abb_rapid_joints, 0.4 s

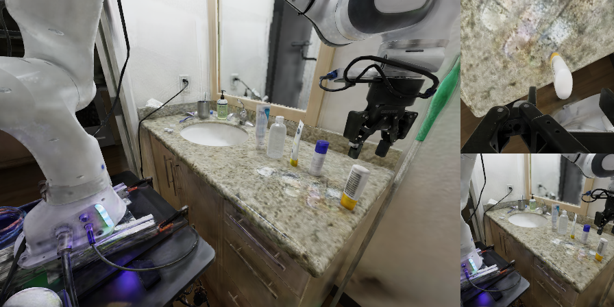R joints -34 26 -17 -92 8 117 74, 457 -500 154, -1 0 -100, 79 -61 -1, 69. Camera -23 -515 330, 66 60 -45, 68 -73 2
MoveAbsJ [-33.7,26.5,-16.6,-91.5,8.3,117.0,73.7], vmax, fine, tool0;
g_MoveTo 68.9;

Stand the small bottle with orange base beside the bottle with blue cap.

MoveAbsJ [-34.4,28.8,-15.5,-94.3,9.0,122.4,71.8], vmax, fine, tool0;
g_MoveTo 56.1;
